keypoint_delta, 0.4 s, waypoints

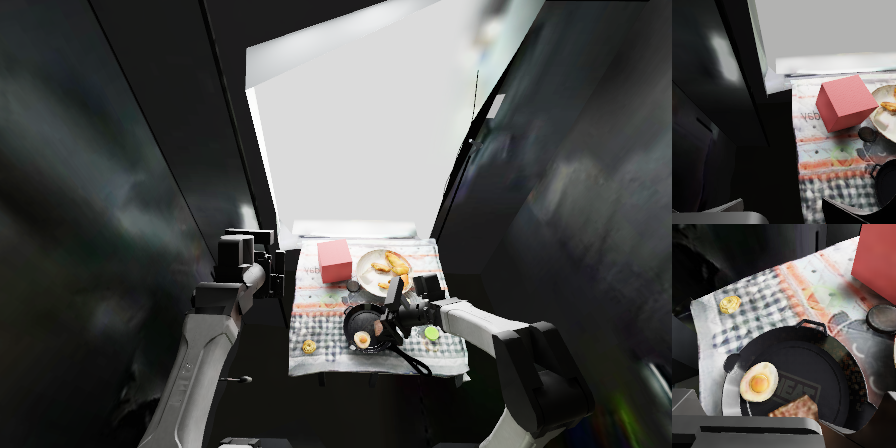R 140 815 368, -75 63 18, 34 14 93, 53. L -172 606 387, 4 66 75, 100 1 -6, 74. Camera 853, 0 72 70, 100 0 0

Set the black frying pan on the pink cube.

R506443486501504507510501513 L500500500500501500500501500
